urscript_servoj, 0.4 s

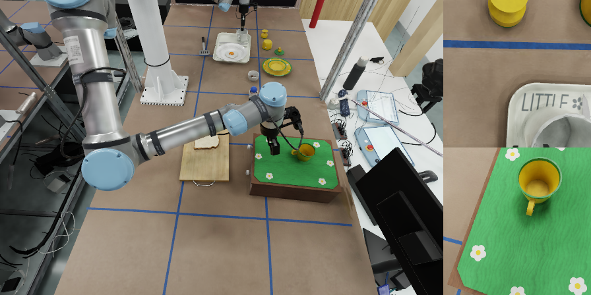R joints 76 -81 102 -81 136 17, 572 -584 259, 16 12 -98, 24 -97 -8, 87. L joints -66 -89 -83 -127 -137 -39, 482 661 74, -1 -14 -99, 0 -99 14, 30. Camera 400 -1124 1003, -2 57 -82, 100 5 0
servoj([1.3344, -1.4192, 1.7806, -1.4199, 2.3707, 0.2971]) # right
rq_move(1) # right
servoj([-1.1547, -1.5551, -1.4535, -2.2220, -2.3921, -0.6726]) # left
rq_move(169) # left

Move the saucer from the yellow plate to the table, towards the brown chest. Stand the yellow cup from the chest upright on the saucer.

servoj([-1.0201, -1.5805, -1.7028, -2.0874, -2.0855, -0.4131]) # left
rq_move(198) # left
